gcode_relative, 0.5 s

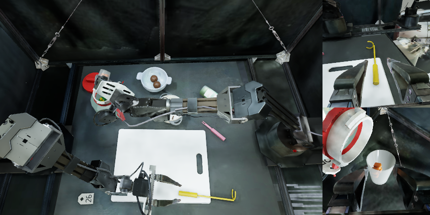R 204 220 186, 69 63 -34, -12 57 81, 44. L -182 -37 89, -13 -99 -9, -99 14 -1, 36. Camera -223 11 811, 44 0 -90, -3 -100 -1

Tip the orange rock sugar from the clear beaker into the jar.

T1 G91 G1 X-11.9 Y4.8 Z-0.2 A-5.2 B-14.8 C0.5 S0.0
T2 G91 G1 X0.0 Y0.0 Z0.0 A0.0 B0.0 C0.0 S36.5
